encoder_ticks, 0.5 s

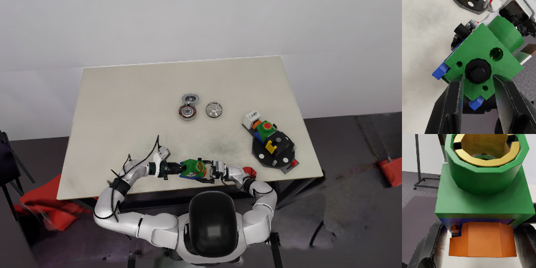R joints -47 -32 86 36 75 -55 52, 261 32 101, 5 99 16, 99 -7 12, 63. L joints -54 87 -59 -10 -91 28 -49, 256 98 156, 14 -89 -44, -80 -36 48, 27. Camera -100 35 1049, 49 -3 -87, -5 -100 0
1513,1679,3030,2453,2902,1423,2643,63,1429,3043,1373,1938,1017,2368,1495,27

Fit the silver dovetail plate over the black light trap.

1514,1678,3030,2458,2903,1427,2645,49,1387,3132,1378,2000,1156,2402,1321,68
